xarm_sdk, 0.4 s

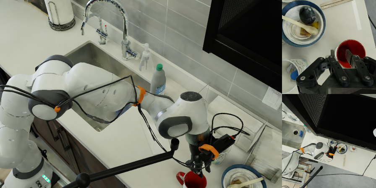R 393 -594 140, -10 -39 -91, -97 24 1, 31. Camera -153 -737 1203, 49 42 -76, 64 -77 0
arm.set_servo_cartesian([393.2, -594.1, 140.3, 179.6, -24.1, -103.8])
arm.set_gripper_position(316)

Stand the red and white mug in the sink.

arm.set_servo_cartesian([394.8, -592.7, 141.5, 179.8, -24.0, -103.7])
arm.set_gripper_position(323)
